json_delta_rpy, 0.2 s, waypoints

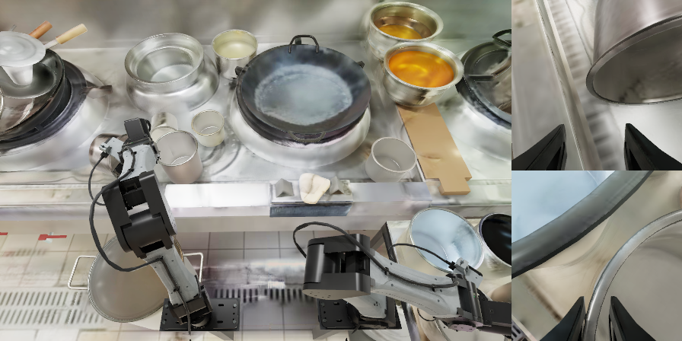R 30 -397 73, 34 -37 -86, -68 -73 5, 20. L 391 465 118, 19 68 -71, 94 -33 -7, 45. Camera -111 40 859, 56 2 -83, -1 -100 -3

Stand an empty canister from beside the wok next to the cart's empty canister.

{"right": {"rotation": {"roll": 0.3, "pitch": 0.4, "yaw": 0.0}, "grip": 0.45}, "left": {"position": {"x": 4.9, "y": 25.7, "z": -16.3}, "rotation": {"roll": 0.1, "pitch": 0.0, "yaw": -0.4}, "grip": 0.45}}
